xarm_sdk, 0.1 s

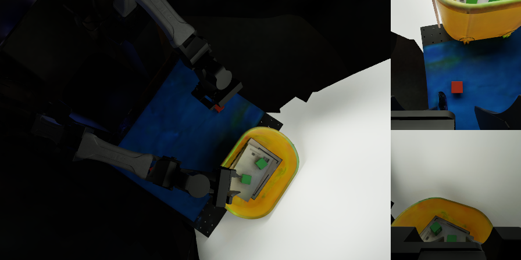R 662 -37 182, 85 42 -31, 43 -90 -4, 42. L 438 172 82, 53 -12 -84, -21 -98 1, 72. Camera 517 -55 1066, -6 9 -99, 83 56 0
right.set_servo_cartesian([662.1, -37.2, 182.5, -172.5, -71.7, 18.5])
right.set_gripper_position(487)
left.set_servo_cartesian([437.5, 172.3, 82.2, 179.3, -33.0, -11.5])
left.set_gripper_position(830)

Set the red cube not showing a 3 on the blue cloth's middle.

right.set_servo_cartesian([626.9, -55.9, 204.2, -180.1, -69.6, 30.7])
right.set_gripper_position(482)
left.set_servo_cartesian([450.5, 167.6, 82.8, 179.8, -34.6, -10.8])
left.set_gripper_position(832)
